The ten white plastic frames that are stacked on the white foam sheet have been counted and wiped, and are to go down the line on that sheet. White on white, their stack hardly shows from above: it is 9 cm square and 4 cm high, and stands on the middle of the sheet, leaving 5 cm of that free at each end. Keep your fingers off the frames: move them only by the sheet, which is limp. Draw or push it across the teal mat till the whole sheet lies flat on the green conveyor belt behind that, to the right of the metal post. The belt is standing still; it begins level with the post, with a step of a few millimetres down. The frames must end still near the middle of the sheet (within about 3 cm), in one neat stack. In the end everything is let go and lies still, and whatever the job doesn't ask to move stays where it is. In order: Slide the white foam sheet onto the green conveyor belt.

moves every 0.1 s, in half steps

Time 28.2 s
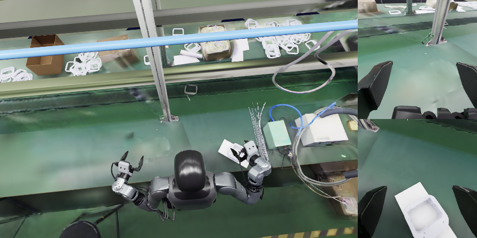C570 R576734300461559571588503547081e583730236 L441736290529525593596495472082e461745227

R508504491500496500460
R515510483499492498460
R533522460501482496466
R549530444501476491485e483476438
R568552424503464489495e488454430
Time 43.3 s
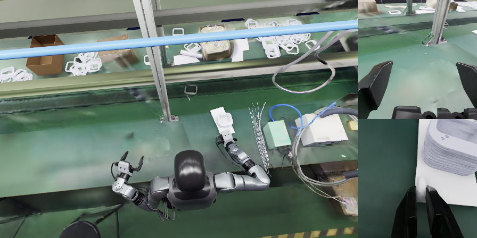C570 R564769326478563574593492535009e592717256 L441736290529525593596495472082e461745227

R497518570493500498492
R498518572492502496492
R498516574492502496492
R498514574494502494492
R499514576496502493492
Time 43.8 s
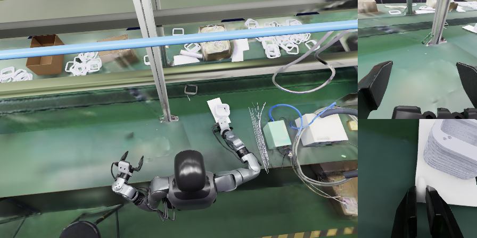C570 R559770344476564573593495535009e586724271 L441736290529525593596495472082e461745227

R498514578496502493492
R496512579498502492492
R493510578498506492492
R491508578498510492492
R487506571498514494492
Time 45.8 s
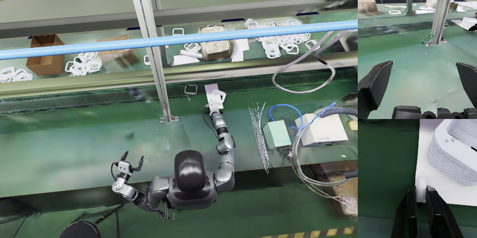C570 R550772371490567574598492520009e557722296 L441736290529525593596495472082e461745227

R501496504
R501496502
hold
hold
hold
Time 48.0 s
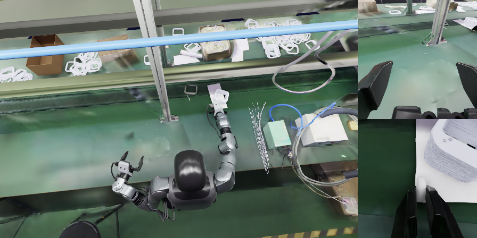C570 R557772371491566574598493518009e560721296 L441736290529525593596495472082e461745227

R525498500
R523500499
R523502499
R523498499502504499492
R525498500
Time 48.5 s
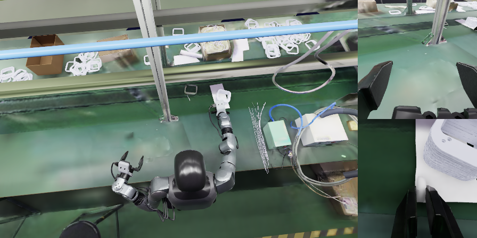C570 R561772371492566574598493516009e560721296 L441736290529525593596495472082e461745227

R519498500
R515500501
R511500501
R511500501
R504498501
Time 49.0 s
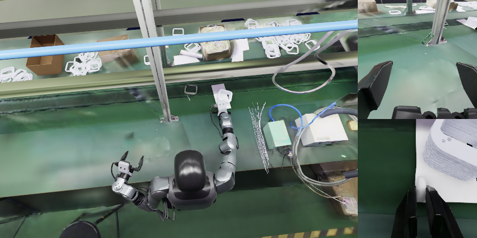C570 R563772371493566575599493516009e560721296 L441736290529525593596495472082e461745227

R504500501
hold
R504500501
hold
hold
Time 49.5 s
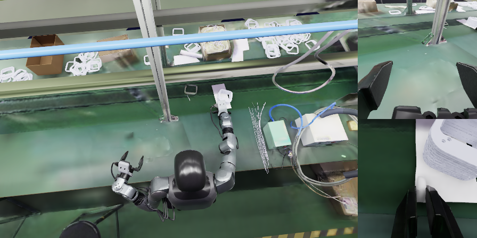C570 R563772371493566575599493515009e560720296 L441736290529525593596495472082e461745227

hold
R500500500500502500517
R500500500498502501517
R497500499498500501513
R499502496
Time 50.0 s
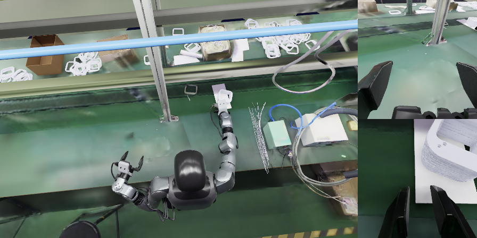C570 R564771371494566575599492514024e560720296 L441736290529525593596495472082e461745227

R499504496
hold
hold
R499490496500500500510
R499480490500500500510
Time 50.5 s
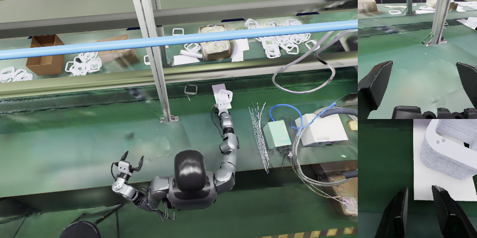C570 R565771370495567574599491514030e563721295 L441736290529525593596495472082e461745227

R495456472501500502506
R491438459
R487430447
R481434447504496505500
R487450458504498505500
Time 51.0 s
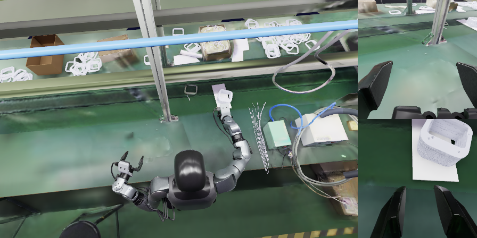C570 R566762360496567574598490515033e577722285 L441736290529525593596495472082e461745227

R491460471504498505500
R494476487
R501484496
R503490501
R504492501
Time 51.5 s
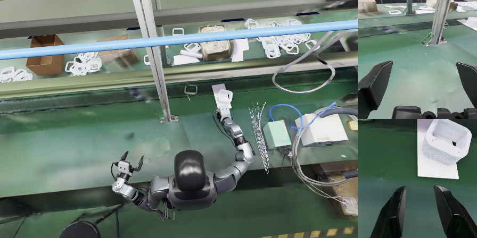C570 R564759357493567574598491516033e580721282 L441736290529525593596495472082e461745227

R507494502
R507492502
R504496501
R503498501
R502498499
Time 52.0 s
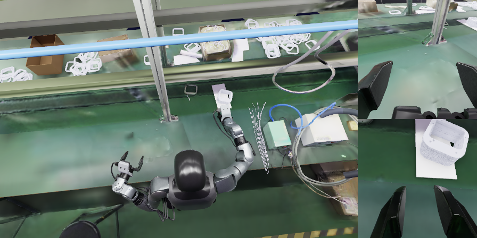C570 R565758358494566575599492515033e580721282 L441736290529525593596495472082e461745227

hold
hold
hold
hold
hold
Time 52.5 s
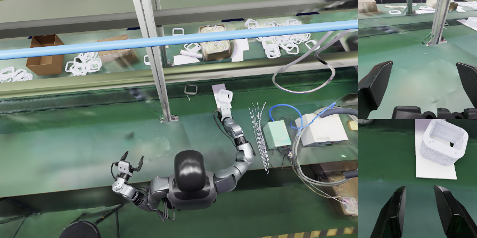C570 R565758358494566575599492515033e580721282 L441736290529525593596495472082e461745227

hold
hold
hold
hold
hold
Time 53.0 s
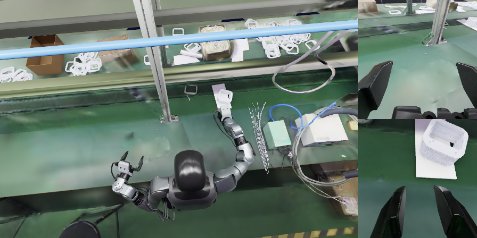C570 R565758357494566575599492515033e580721282 L441736290529525593596495472082e461745227

hold
hold
hold
hold
hold
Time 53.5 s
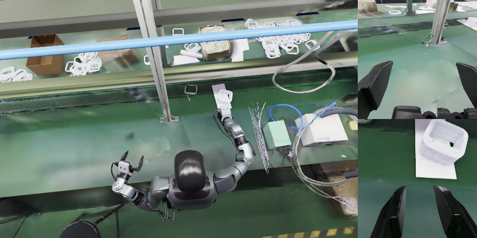C570 R565758357494566575599492515033e580721282 L441736290529525593596495472082e461745227

done
